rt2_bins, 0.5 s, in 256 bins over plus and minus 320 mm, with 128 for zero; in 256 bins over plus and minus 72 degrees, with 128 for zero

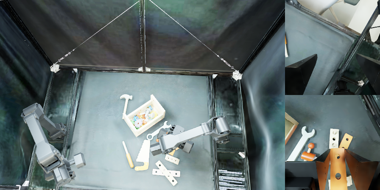R -27 -214 82, 36 -27 -90, -43 -90 9, 27. L -217 316 192, -12 -8 -99, -41 91 -2, 84. Camera -302 -70 1373, 38 4 -92, 4 -100 -3

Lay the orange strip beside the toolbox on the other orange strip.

0 139 101 127 126 110 99 197 128 128 128 128 128 128 1
